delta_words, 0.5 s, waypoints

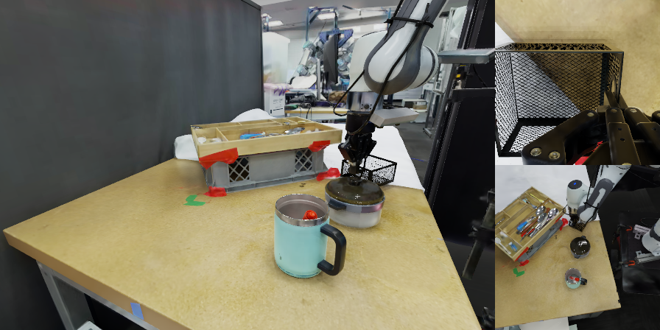R 300 256 641, -2 100 0, -89 -1 -46, 3. Camera 313, -1 34 94, 100 4 0

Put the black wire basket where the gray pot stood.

R left 94 up 4 near 20 cw 12 close 3
